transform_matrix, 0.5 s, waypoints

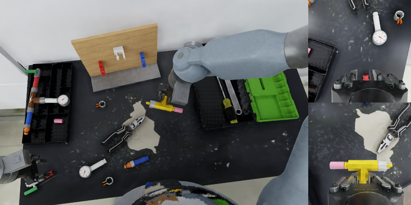R 415 -63 93, 2 21 -98, 28 94 20, 24. L 216 378 81, 6 -19 -98, -97 -25 -2, 38. Camera 111 15 940, 34 -4 -94, -12 -99 0
right matrix: -0.959 0.284 0.023 0.415 0.282 0.937 0.206 -0.063 0.037 0.204 -0.978 0.093; gripper: 0.024
left matrix: 0.246 -0.967 0.064 0.216 -0.949 -0.254 -0.185 0.378 0.195 -0.016 -0.981 0.081; gripper: 0.038

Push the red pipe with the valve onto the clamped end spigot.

right matrix: -0.959 0.284 0.022 0.415 0.282 0.937 0.207 -0.063 0.038 0.205 -0.978 0.093; gripper: 0.000
left matrix: 0.313 -0.939 0.143 0.182 -0.930 -0.333 -0.153 0.445 0.191 -0.085 -0.978 0.066
